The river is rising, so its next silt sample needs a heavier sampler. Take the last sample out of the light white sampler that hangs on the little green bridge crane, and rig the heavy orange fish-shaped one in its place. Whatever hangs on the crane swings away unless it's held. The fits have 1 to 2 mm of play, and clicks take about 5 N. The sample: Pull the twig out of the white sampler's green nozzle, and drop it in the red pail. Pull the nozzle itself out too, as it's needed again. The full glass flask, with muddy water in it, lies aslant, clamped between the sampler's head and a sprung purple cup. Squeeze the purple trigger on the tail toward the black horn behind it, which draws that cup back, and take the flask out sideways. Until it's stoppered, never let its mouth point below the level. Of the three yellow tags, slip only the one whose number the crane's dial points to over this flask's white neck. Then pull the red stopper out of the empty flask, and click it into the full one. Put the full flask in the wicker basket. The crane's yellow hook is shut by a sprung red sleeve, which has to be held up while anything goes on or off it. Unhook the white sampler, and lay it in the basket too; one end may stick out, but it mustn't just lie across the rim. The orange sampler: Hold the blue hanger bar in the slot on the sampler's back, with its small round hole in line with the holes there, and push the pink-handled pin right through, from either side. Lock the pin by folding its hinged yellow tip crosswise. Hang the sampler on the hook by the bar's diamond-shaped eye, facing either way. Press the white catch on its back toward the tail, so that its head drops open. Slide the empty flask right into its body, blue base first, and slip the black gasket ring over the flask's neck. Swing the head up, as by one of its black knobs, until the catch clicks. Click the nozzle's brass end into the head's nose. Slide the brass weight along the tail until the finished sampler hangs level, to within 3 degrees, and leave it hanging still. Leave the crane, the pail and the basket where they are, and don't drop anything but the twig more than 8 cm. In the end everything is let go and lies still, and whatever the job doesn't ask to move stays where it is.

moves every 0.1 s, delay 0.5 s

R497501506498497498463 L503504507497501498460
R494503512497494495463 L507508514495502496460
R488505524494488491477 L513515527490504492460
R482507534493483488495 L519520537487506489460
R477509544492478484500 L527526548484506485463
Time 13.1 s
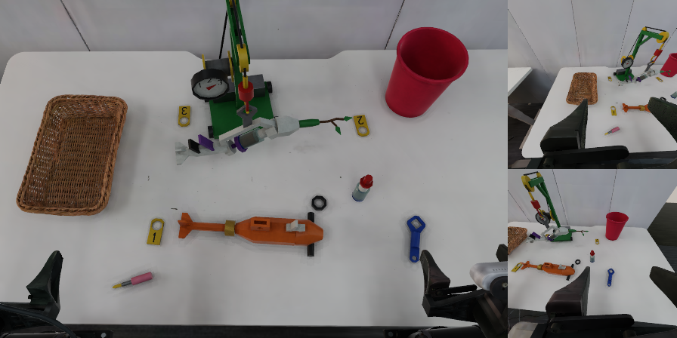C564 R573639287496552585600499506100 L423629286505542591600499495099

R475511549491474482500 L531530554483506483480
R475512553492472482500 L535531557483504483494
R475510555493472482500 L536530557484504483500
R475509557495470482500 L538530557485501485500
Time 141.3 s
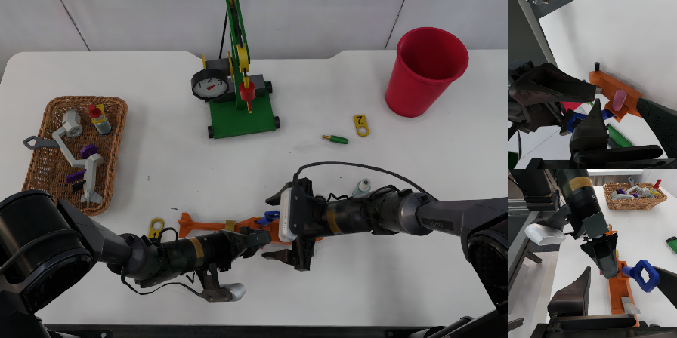C564 R506680311423563510511498599097 L501692307575559531437577506061

R504440566507522519500 L498468501470490483500
R504447559506519517500 L499472503469491484500
R505462547504515513500 L500480506468492487500
R506472538503512509500 L501485506467492490500
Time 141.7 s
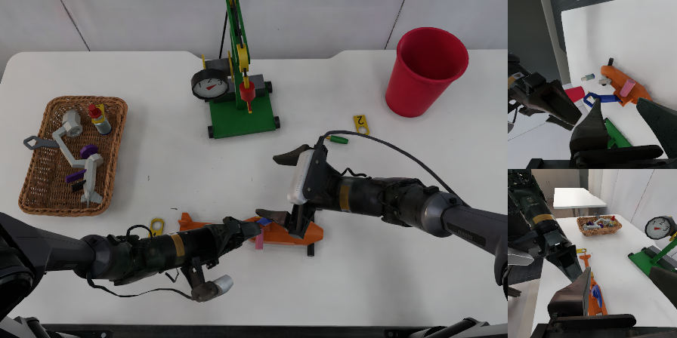C564 R506664324417547530531494595097 L497681306579553531447584492061

R507483526501508505500 L502492506466493492500
R508490518501506503500 L502498506465494494500
R508494513500505501500 L501506507464494498500
R509495512500505501500 L501513506463494500500
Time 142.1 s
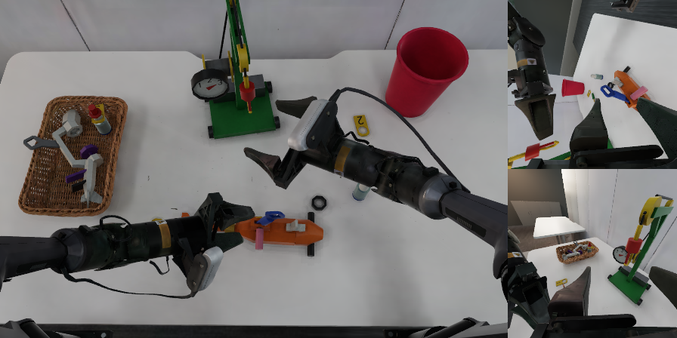C564 R504643344418523552553498585097 L496670308586545526470584454061

R509495512500506501500 L502519506463494503500
R509495512500506500500 L502523506464494504500
R509496511500505500500 L504525505467495505500
R507498508500503499500 L505525503471496506500
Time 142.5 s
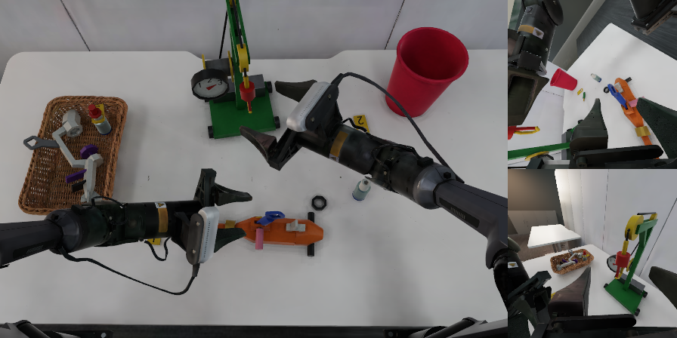C564 R503639349419518556557499582097 L497667311587546518483563424061

R505499504 L505520501478498505500
R503500503 L503515500483499504500
L502509498490500502500
L501504497494501501500
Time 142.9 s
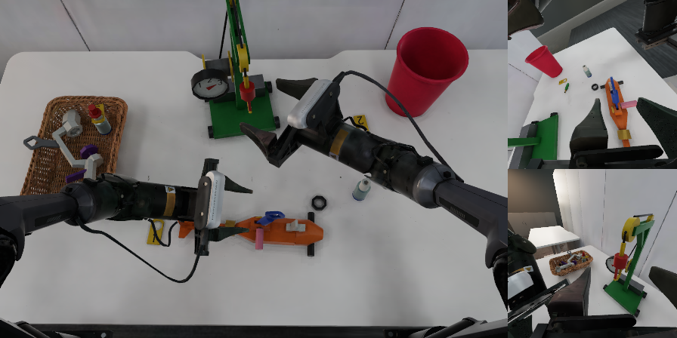C564 R503638350420517557558500581097 L497673315584553506489528405061

L500501497
L500500497
L500501497
L500501497
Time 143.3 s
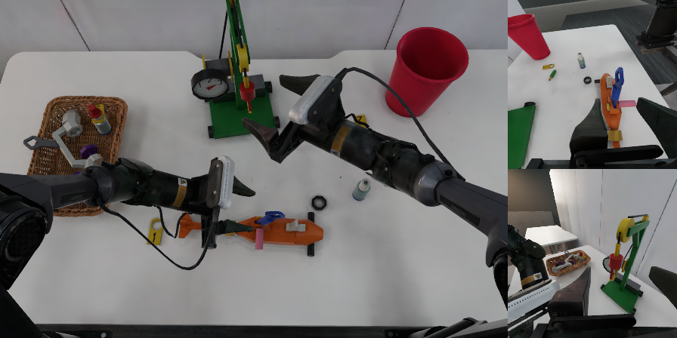C564 R504638352421518559560500580097 L499680317581558497493504400061

L500500497
hold
hold
hold
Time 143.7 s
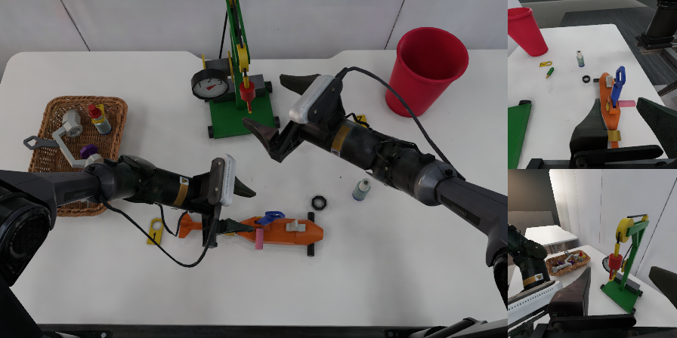C564 R504638352421518559560500580097 L499680317581559495493501400061

hold
R500500499500500500460 L505503499501500501474
R500500499500500500460 L511507497503501502474
R496501504500500500460 L515510497503501503487
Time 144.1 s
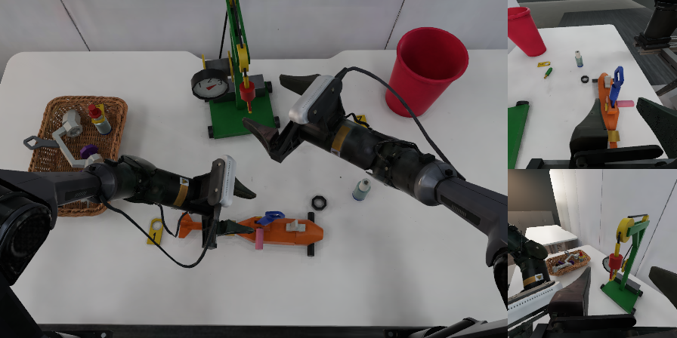C564 R504638352421518559560500580097 L499680316581559494492501400061

R491502508500500499477 L518511497504501504500
R487503512500500498490 L517511499503500503500
R485507513 L515511500503500502500
R485508511 L513511501
R485508510 L513510502
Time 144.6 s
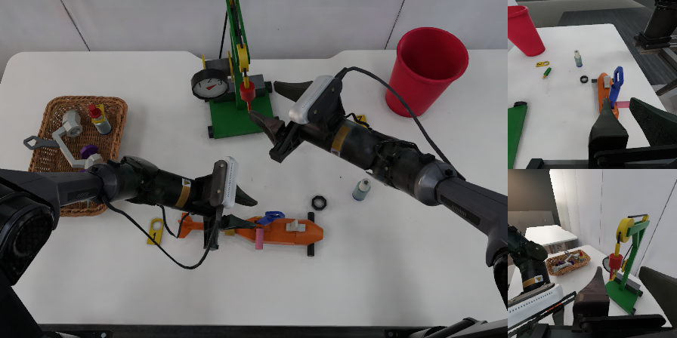C564 R504637352421518559560499580057 L500681315580559493491501400037

R486507509 L509506501
R486507509 L506503501
R490506506 L503501501
R494506502 L502501501
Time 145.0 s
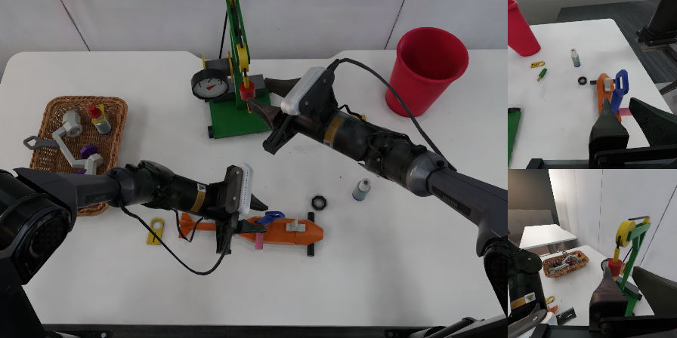C564 R502637356422518559560498580041 L505685314579562493490502401036

R496505500 L502501501
R496504500 L502501501
R496504500 L502501501
R497505500
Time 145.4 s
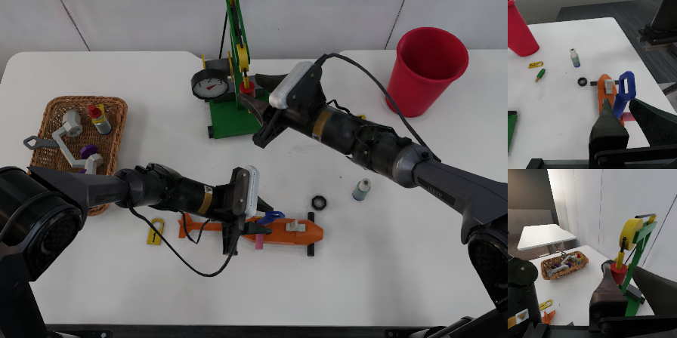C564 R498638359422519559560498580041 L507686314578562494490503401036

R498504500
R499502500
hold
hold
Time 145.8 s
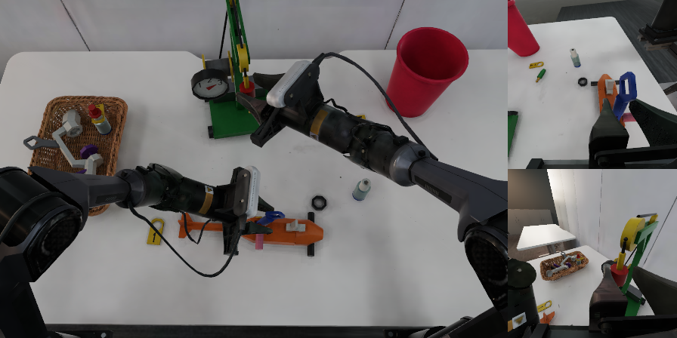C564 R497639359422519559560498580041 L508687314578562494490503401036

hold
R500500500500500500460 L500500500500500500464
R500500500500500500460 L500500500500500500464
R500500500500501500475 L500500500500500500479
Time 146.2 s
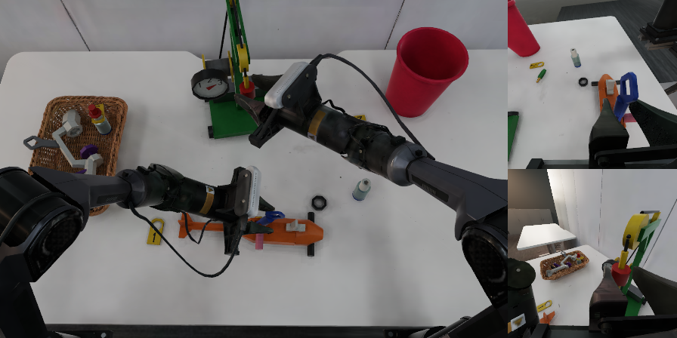C564 R497640359422519559560499580041 L508687315578562495490504401036

R500500500500501500476 L500500500500500500484
R500500500500500500476 L500500500500500500484
L500500500500500500484
hold
hold
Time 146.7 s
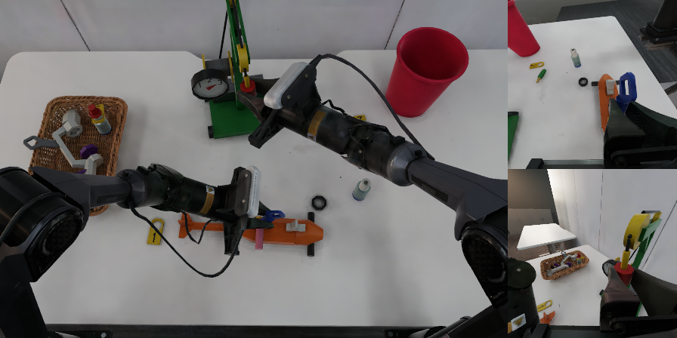C564 R496640359422519559560498580025 L508687315578562495490504401016

R500496500
R500492500
R500488500 L500492500
R500484500 L500484500
R500480500 L499476501
R500478501 L499469502500499499490
R500482501 L500462514500496493490
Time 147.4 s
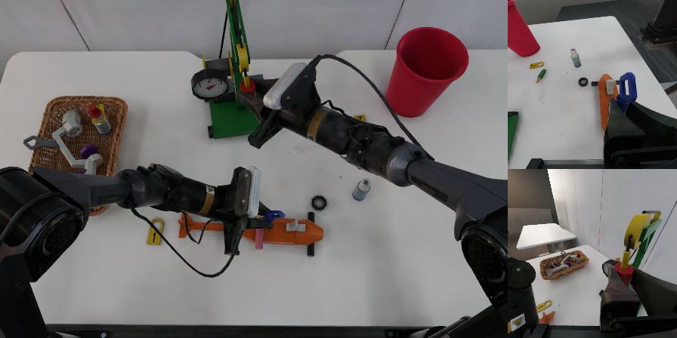C564 R496640359422519559560498580025 L508687315578562495490504401016

R500485501 L501459527500493488490
R500487501 L500456541501490483490
R500487501 L498453551502488480490
R500487501502501502490 L496451555502487478490
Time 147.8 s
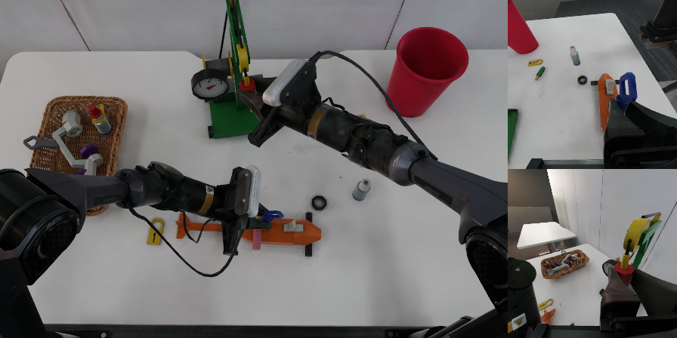C564 R496638359422521559560498580025 L507686314576565494490502400016

R500487501 L495452554502487478490
R500489501 L494453552503488478490
R500493501 L494453550503488477490
R501496501 L495456540504491479490
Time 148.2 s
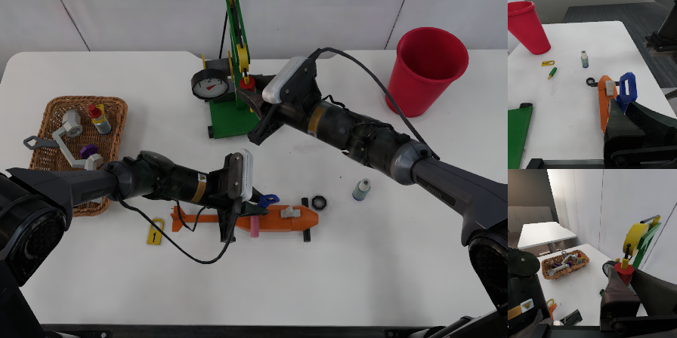C564 R496637359422522559560499580025 L505680322580560500499501400016

R501497501 L496458532504493482490
R501498501 L499464519504497486490
R501498501 L502468509504499489490
L504471503504501491490
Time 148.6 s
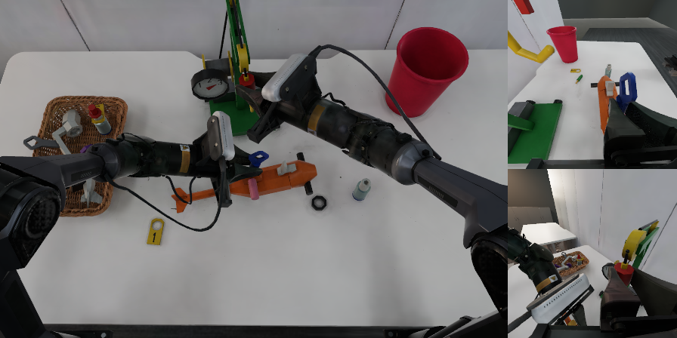C564 R496635359422521559560498580025 L502673339588546514516501401016

L504472502504502492490
L504472501504502492490
L504472501504502492490
L504475501503502493490
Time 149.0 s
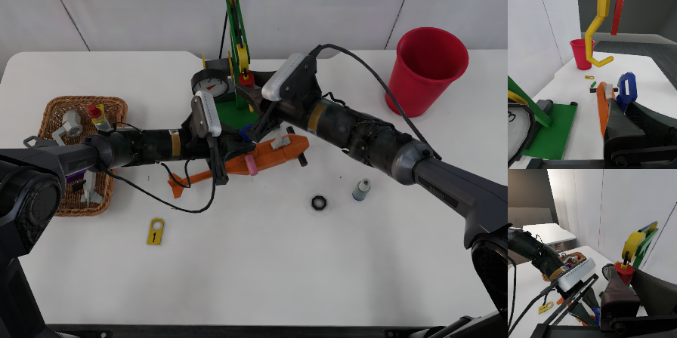C564 R496634359422520559560498580025 L500669349590537524526499403016

L502480501503501495490
L501487502502500497490
L499494502
hold
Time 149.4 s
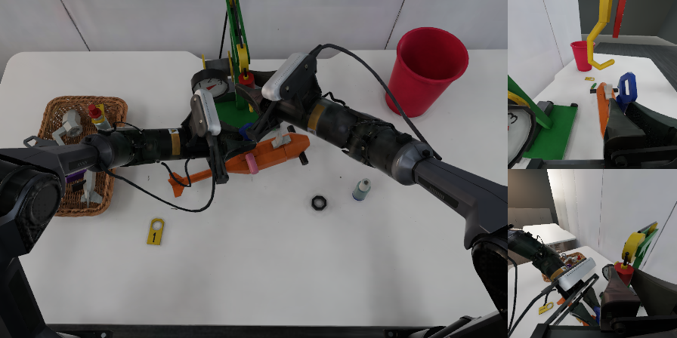C564 R496634359422520559560498580025 L500668349591535523525499403016

hold
hold
hold
hold
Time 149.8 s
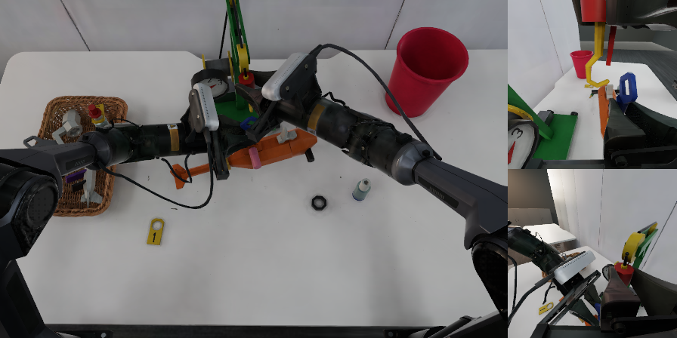C564 R496634359422520559560498580025 L501662349593529523524500403016

hold
hold
hold
L502500502
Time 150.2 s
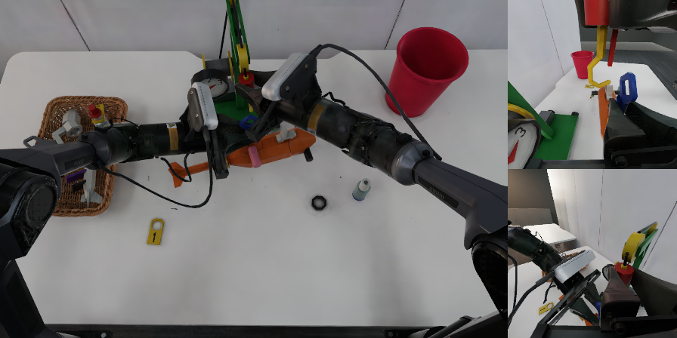C564 R496634359422520559560498580025 L501662350593529523524500403016

L503499505
L503499507
L501501509
L500504509
L499507508
L499508508
L498508508
L498507508
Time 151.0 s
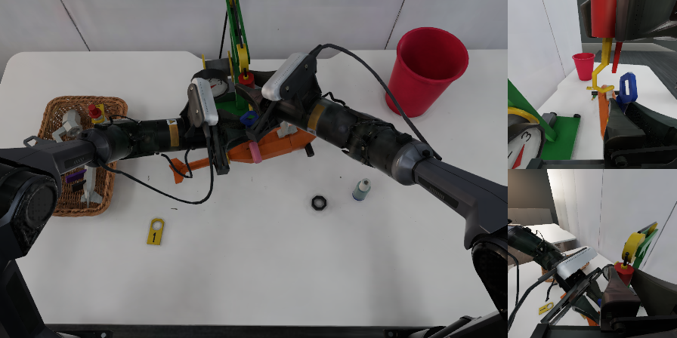C564 R496634359422520559560498580025 L502660351593527524524501403016

L499508508
L499509509
L498509507
L499510505
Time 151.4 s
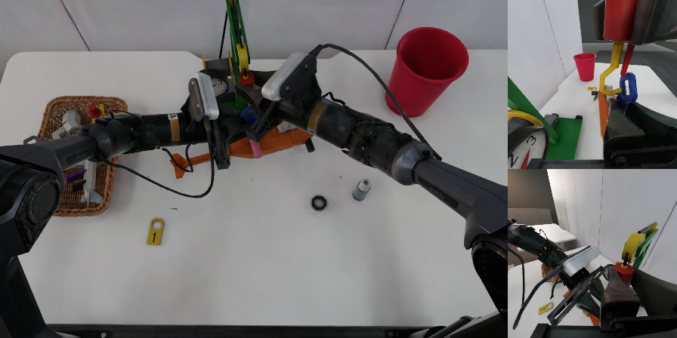C564 R496634359422520559560498580025 L502660354593528524524501403016

L499512504
L500510504
L500511502
L500511501
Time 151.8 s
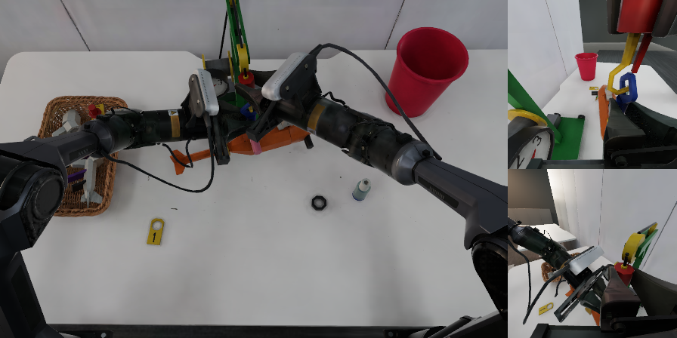C564 R496634359422520559560498580025 L502661356593528524524501403016

L500510500
L500509500
L500506500
L500506500
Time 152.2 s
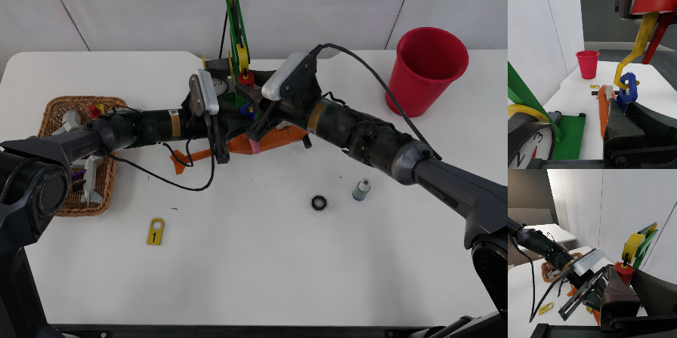C564 R496634359422520559560498580025 L501663358593529524525500403016

L500506500
L500506500
L500506500
L500505500
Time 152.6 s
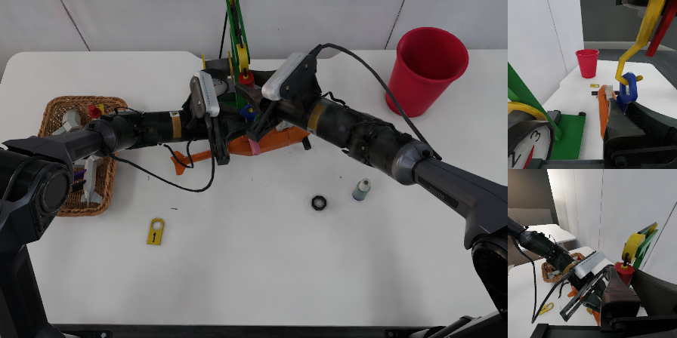C564 R496634359422520559560498580025 L501665358593529523524500403016

L500505500
L500504500
L500504500
L500504500
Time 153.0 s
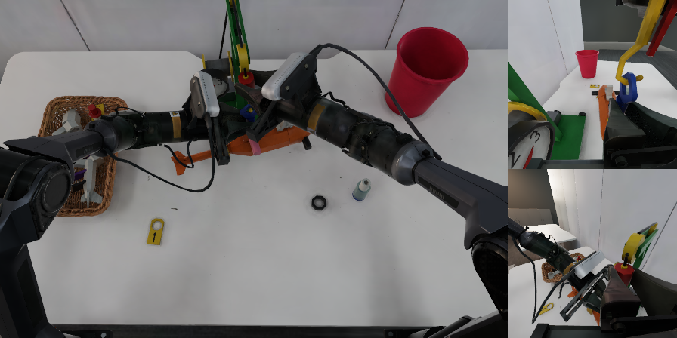C564 R496634359422520559560498580025 L501665358593528523524500403016

L500503500
L500503500
L499503500
L499503500
L499503500
L500502500
L500502500
L499502500
L499502500
L499502500
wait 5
R500501500500500500540
R500501500500500500540
R500501500500500500540
R500504498500499499540
R500505498500499498532
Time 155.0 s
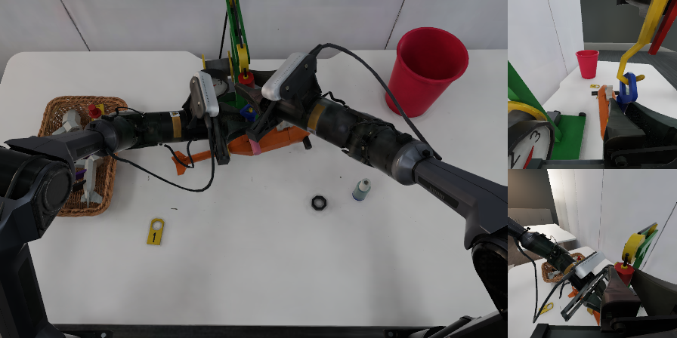C564 R496634359422519559560498580025 L501665358593528523524500403016

R500505498500499498517
R500505498
R500505498
R500504499
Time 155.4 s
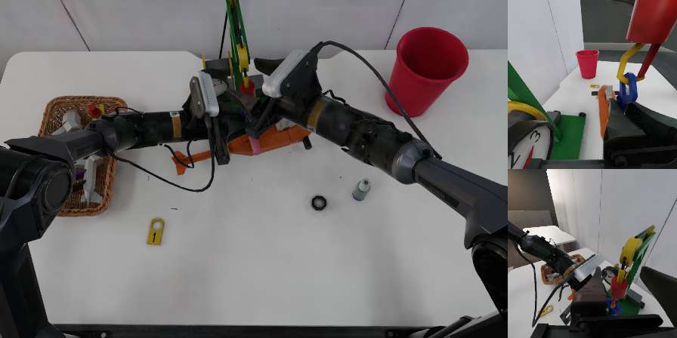C564 R496632359422518560561499579074 L501665358593528523524500403016

R501503499
R507501495
R513499490
R519501485499505500500
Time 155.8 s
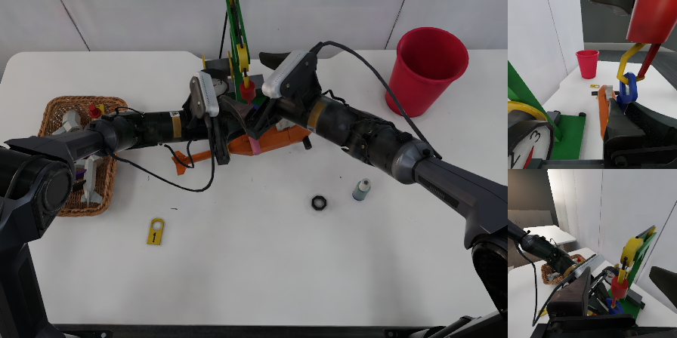C564 R496632359422518560560498580098 L501665358593528523524500403016

R522502481499510499500
R520511483498518498500 L499499500500503501490
R516518488497523497500 L498497499500506501490
R510517493496519496500 L498497499500505500490
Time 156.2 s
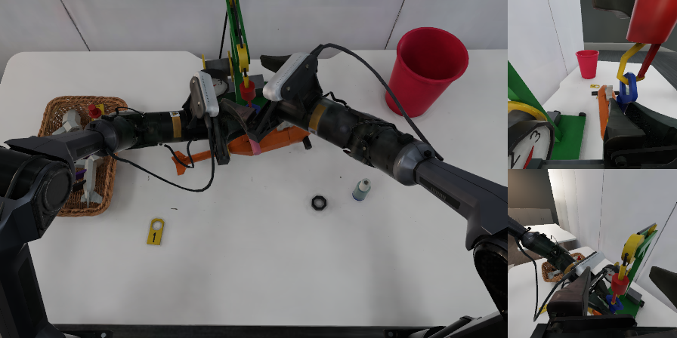C564 R497634358422520559560497580098 L501665358593528523524500403016

R509517494496519496500 L498495499500506499490
R506514494497515497500 L500495498499505498490
R507520491496520496500 L500494498499507498490
R510524489496525496500 L500494498499505498490
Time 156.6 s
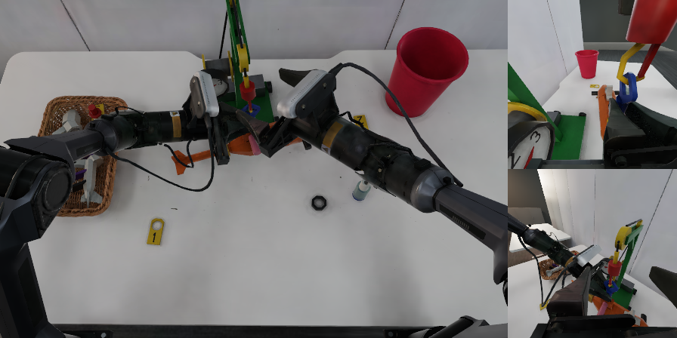C564 R503635352430521568569498572098 L501665358593529522523501403016

R512528488496530494500 L501493498500504498490
R514530489495530494500 L501493498500502498490
R513528490495527494500 L502493499500502497490
R509519493497520496500 L502494499500501497490
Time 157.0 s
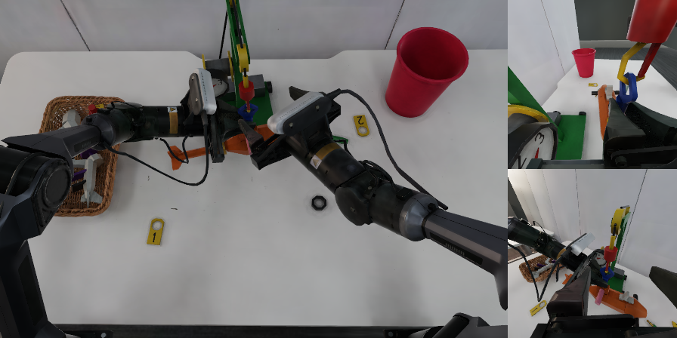C564 R506640349445526580582498557098 L500665358594530518518501402016

R505513495498515497500 L502494499500501497490
R502507497499508498500 L501494499
R499504498499503498500 L501494500
R497502499 L501495500
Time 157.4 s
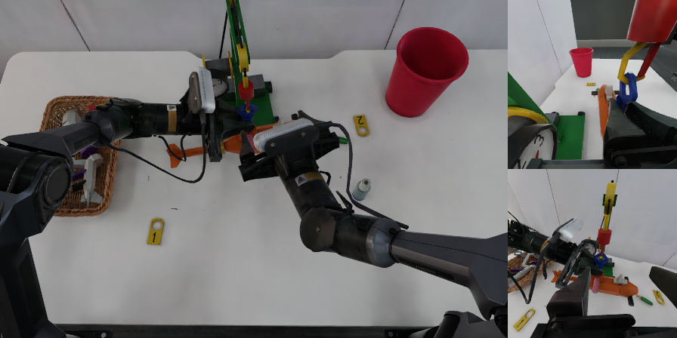C564 R509648345472531591595495531098 L500665358594531515515501401016

R496502499 L501495501
R496501499 L501495501
R496501499 L501495501
R496502500 L501496501
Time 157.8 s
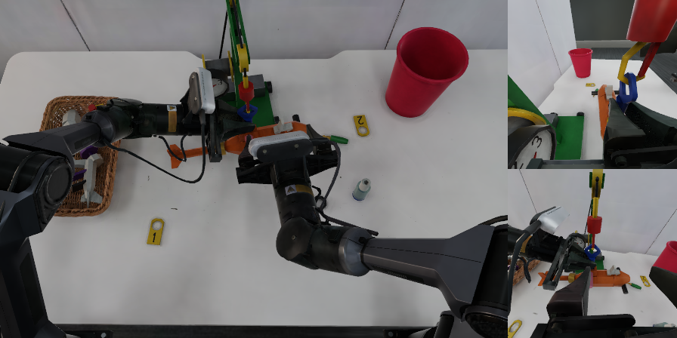C564 R511652344488534593599494515098 L500665358594530514514501401016

R498501500 L501496501
L500496501
L500496500
L500496500
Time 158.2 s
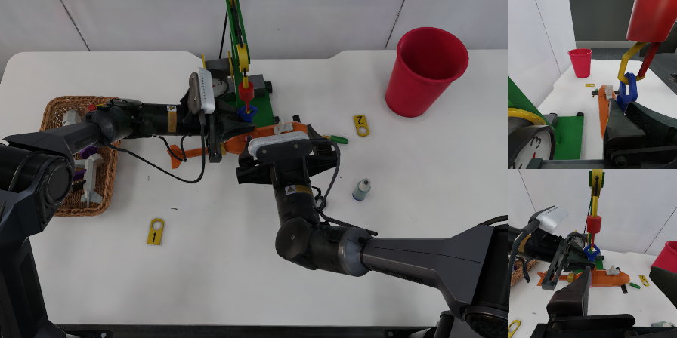C564 R511652344489534593599493515098 L500665357595530513514500401017

L501497500500500499540
L500497500500500499540
L500499500500500500537
L498512499499500504517
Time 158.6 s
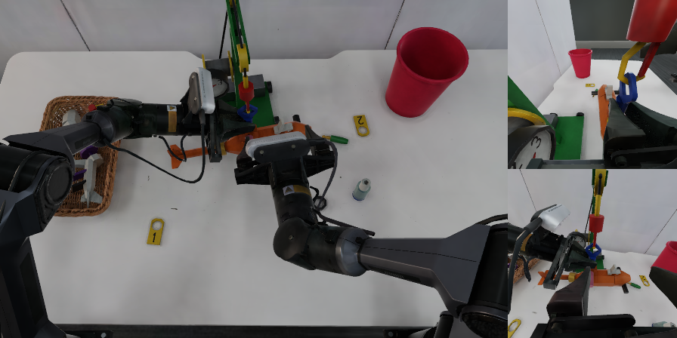C564 R510652344489534593599492515098 L500665358595530514514500401017

L497517499498499505500
L497516500498499505500
L498514500498499504500
L499511499498500502500
L490506497
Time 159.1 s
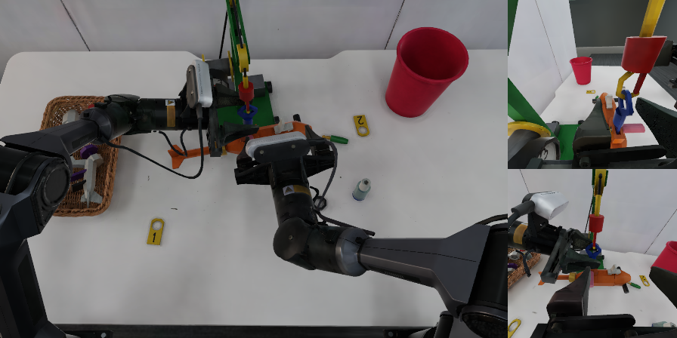C564 R510652344489534593599492515098 L501659358596524514514502401059

L482500496
L475499495503498505500
L473498493508496509500
L476503492514494516500
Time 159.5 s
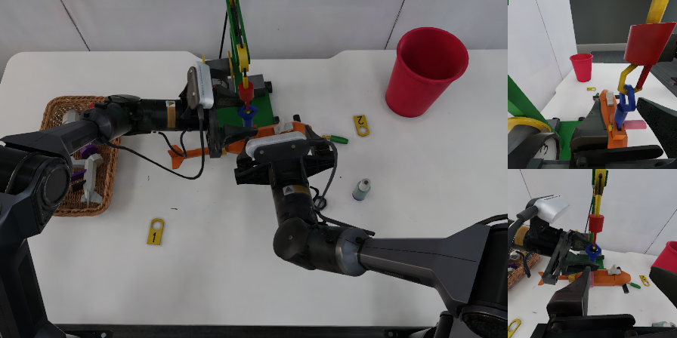C564 R510652344489534593599492515098 L500661358595527514514502401061

L478511492517491522500
L478516493519489526500
L479518492520488528500
L481518493521488528500
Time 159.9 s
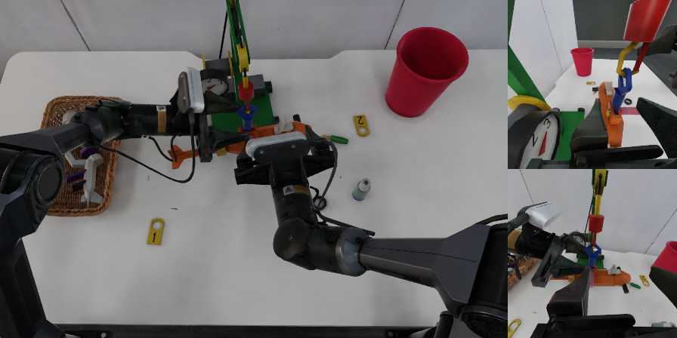C564 R510652344489534593599492515098 L494664357594531516516500401061

L480517493521488528500
L479517494521488528500
L481513495519489524500
L485509496514492519500
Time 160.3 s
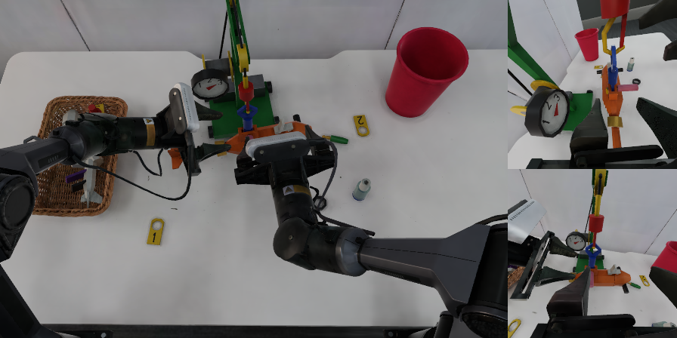C564 R510652344489534593599492515098 L485669354581550531523521405061

L487506497512493516500
L492502498508494510500
L491503497510494513500
L492503497510494511500
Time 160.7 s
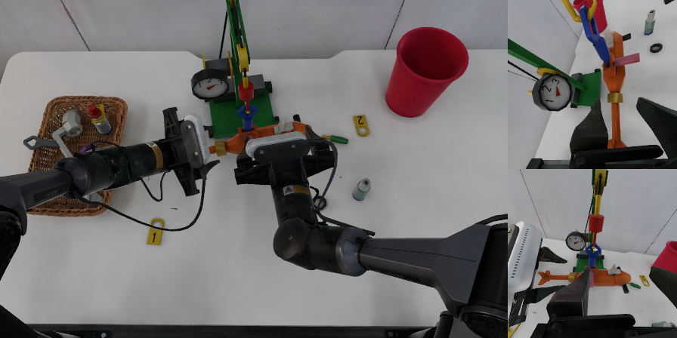C564 R510652344489534593599492515098 L478677351557563553523549416061

L493502498510496511500
L496498501507497506500
L499497502505499503500
L502497502
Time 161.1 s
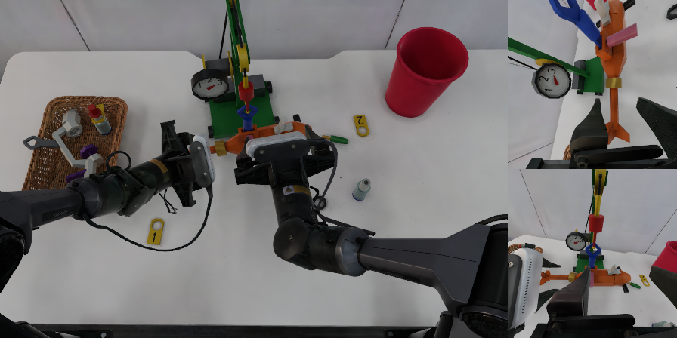C564 R510652344489534593599492515098 L474681349541566563519562424061

L503498501
L503498501
L503498501
L502498500
